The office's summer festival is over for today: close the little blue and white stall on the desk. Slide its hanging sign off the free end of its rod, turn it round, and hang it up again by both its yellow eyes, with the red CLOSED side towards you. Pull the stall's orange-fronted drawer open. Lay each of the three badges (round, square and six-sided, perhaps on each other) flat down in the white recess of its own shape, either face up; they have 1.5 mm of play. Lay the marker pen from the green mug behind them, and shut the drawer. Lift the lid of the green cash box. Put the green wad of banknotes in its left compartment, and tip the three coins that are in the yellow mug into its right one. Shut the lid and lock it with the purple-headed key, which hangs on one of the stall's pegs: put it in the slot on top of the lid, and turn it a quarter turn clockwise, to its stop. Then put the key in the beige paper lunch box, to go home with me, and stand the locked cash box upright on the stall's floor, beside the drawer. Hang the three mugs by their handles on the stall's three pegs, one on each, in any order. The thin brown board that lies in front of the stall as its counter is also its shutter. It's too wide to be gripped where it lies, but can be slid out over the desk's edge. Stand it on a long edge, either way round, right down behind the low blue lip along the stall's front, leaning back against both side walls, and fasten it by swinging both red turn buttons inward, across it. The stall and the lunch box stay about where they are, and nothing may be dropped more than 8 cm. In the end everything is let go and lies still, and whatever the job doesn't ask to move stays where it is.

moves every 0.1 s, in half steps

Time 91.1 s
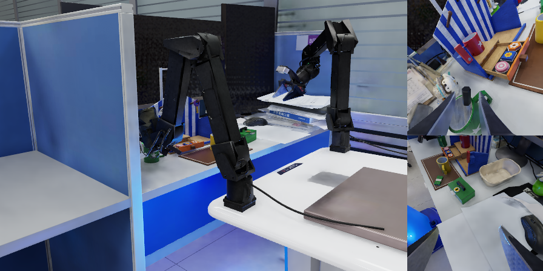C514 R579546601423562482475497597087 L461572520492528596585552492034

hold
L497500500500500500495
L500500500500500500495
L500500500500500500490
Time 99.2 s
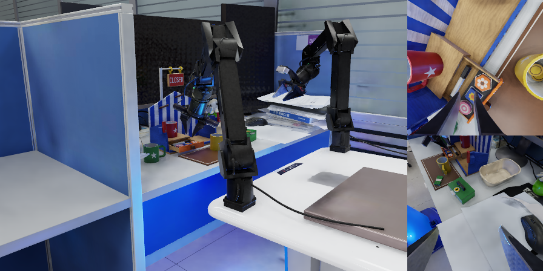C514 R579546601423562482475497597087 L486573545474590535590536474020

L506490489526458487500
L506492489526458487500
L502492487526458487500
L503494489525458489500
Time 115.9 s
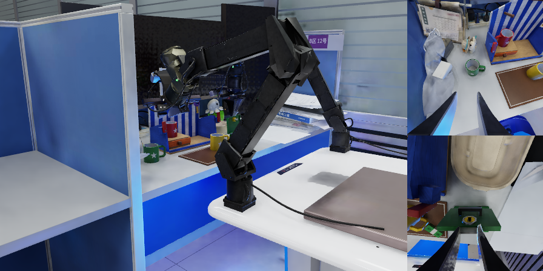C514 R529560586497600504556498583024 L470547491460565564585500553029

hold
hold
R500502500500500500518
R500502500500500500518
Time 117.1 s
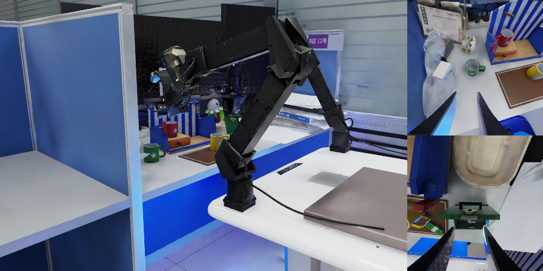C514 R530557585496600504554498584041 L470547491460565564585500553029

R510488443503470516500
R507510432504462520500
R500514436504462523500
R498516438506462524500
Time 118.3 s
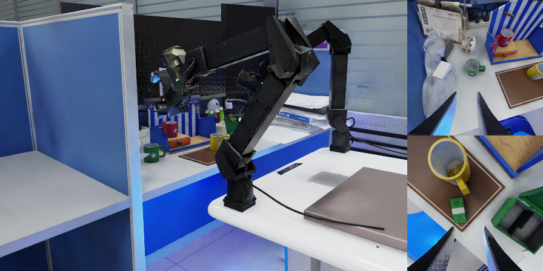C514 R537570554465594500499500600041 L470547491460565564585500553029

R494508481502488511500
R496512477502486509500
R496508480502488509500
R494504484501490507500
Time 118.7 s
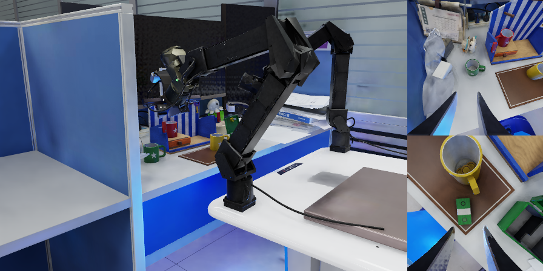C514 R537573551462593499492498600041 L470547491460565564585500553029

R495504486501492507500
R495504486501492507500
R497504484501492507500
R495502488500494506500
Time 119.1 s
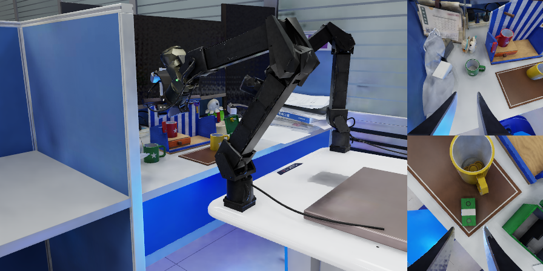C514 R537575548460592498488497599041 L470547491460565564585500553029

R495498494500496506500
R495496497
R495496497
R495496497
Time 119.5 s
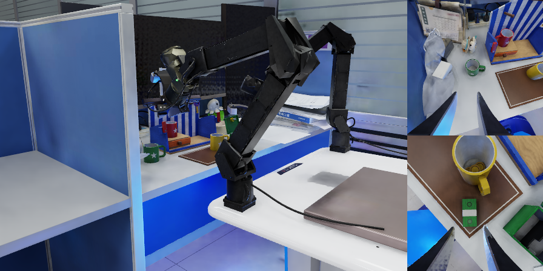C514 R537575548459591498488497599041 L470547491460565564585500553029

R495498497
R497498497
hold
hold
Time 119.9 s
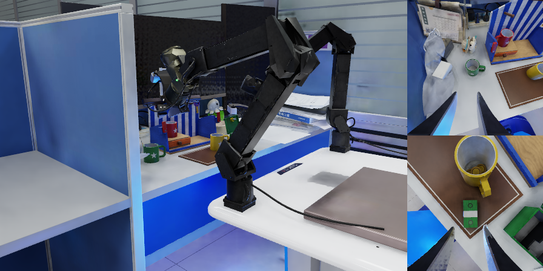C514 R537574548458591497487497599041 L470547491460565564585500553029

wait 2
R493514498
R489526499500498500500
R487530498
R489526499500498500500
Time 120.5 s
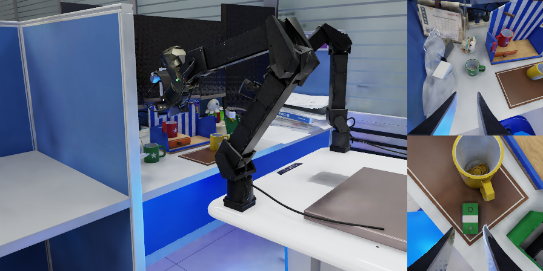C514 R535578547458591497486497599041 L470547491460565564585500553029

R489520499
R492518500
R493516498
R493518498
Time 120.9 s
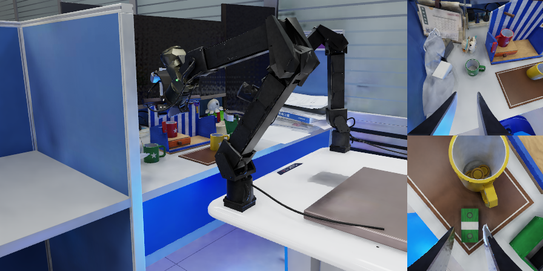C514 R533581547458590496486497599041 L470547491460565564585500553029

R494518500
R496514501
R499508501
R500504500
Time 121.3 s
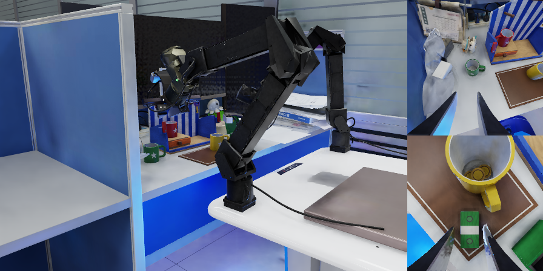C514 R533583547457590496485497599041 L470547491460565564585500553029

hold
R500504500
hold
hold
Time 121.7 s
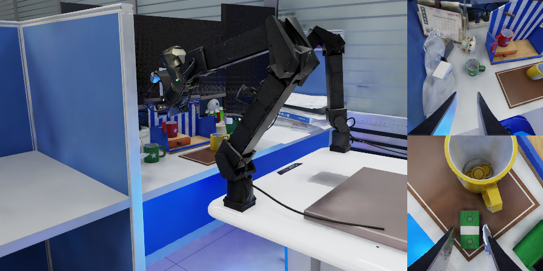C514 R533583547458591496485497599041 L470547491460565564585500553029

hold
R500500500500500500494
R500500500500500500494
R500500500500500500488
R500500500500500500488
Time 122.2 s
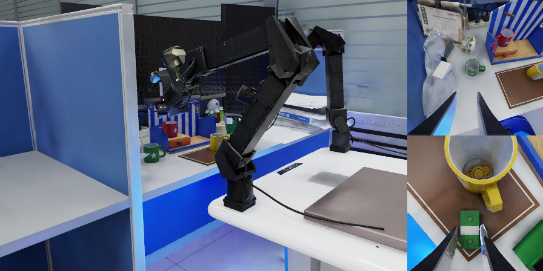C514 R533583547458591496485497599030 L470547491460565564585500553029

R500500500500500500488
R500500500500500500488
R500500500500500500488
R500500500500500500494
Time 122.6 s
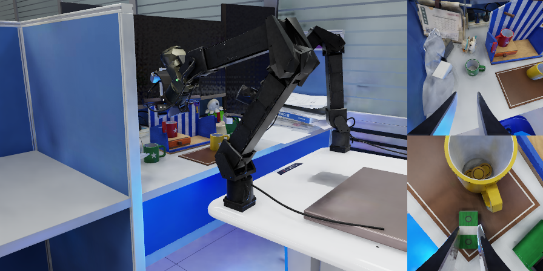C514 R533583547458591496485497599025 L470547491460565564585500553029

R500500500500500500494
R500500500500500500494
R500500500500500500504
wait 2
R505468506500506500500
R509438510499512499500
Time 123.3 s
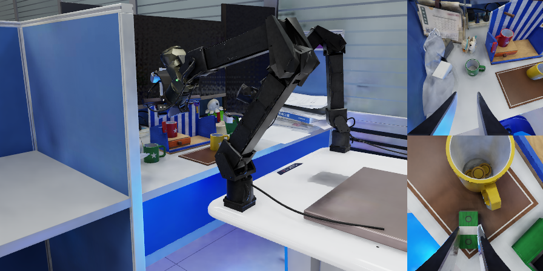C514 R533580547458591496487498599025 L470547491460565564585500553029

R513432526497528500500
R519452539499540499500
R516474558500546497500
R505480565500548497500
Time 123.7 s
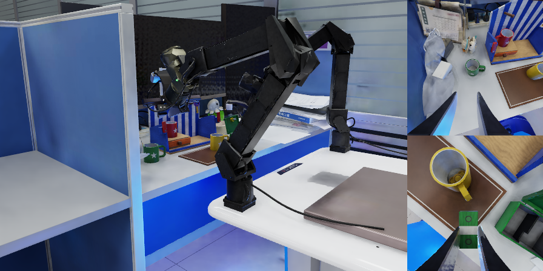C514 R535572552458591504505498600025 L470547491460565564585500553029

R493486576500548500500
R487492579500548500500
R483500580500546497500
R479502575500540497500
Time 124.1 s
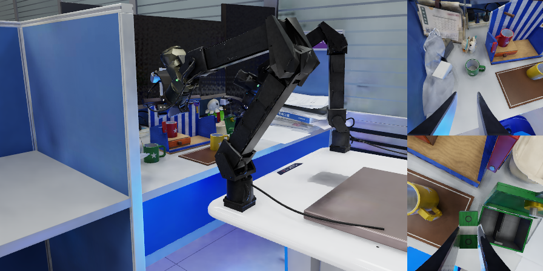C514 R531570568461591517536498593025 L470547491460565564585500553029

R485504561501532499500
R487506549501524499500
R486506545501520499500
R485506540500516500500
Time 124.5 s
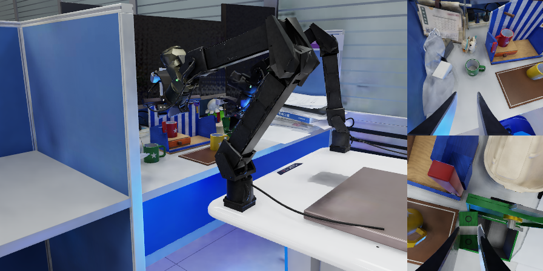C514 R527572576465591522549498587025 L470547491460565564585500553029

R488504535503514500500
R488502529503512500500
R490502525503510500500
R493502525501510501500
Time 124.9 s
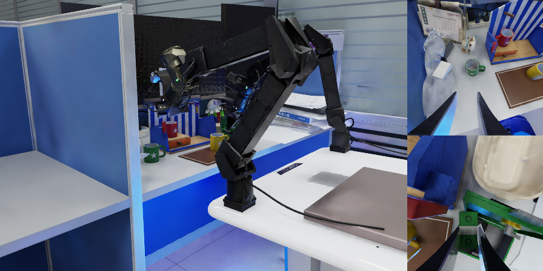C514 R525573580466591523554498584025 L470547491460565564585500553029

R494500524503508500500
R493500522503508500500
R493500522503508500500
R498500518503508500500
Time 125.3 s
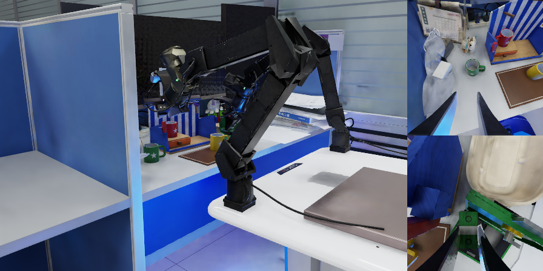C514 R524574582467591524556499583025 L470547491460565564585500553029

R499498514503506500500
R501496510
R501496510
R501496510
R501496510
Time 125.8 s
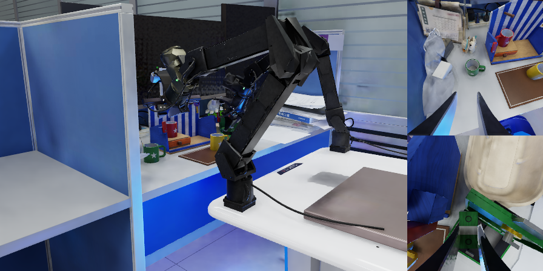C514 R524574583467591525558499582025 L470547491460565564585500553029

R501498507
R501500504
hold
hold
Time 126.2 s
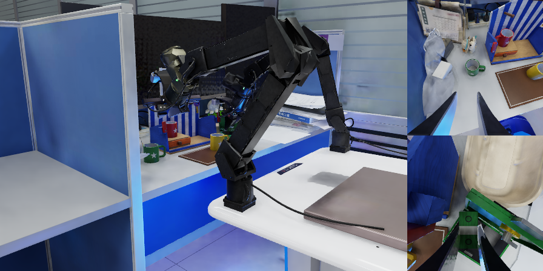C514 R524574584467591526558498581025 L470547491460565564585500553029

R504506504
R507512505
R505512503
R503514500
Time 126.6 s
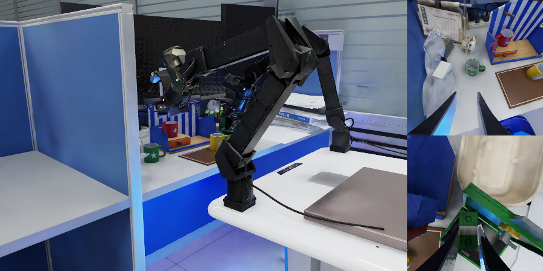C514 R524575585467591526559498581025 L470547491460565564585500553029

R501516499501500501500
R501516499
R503518495
R505522490
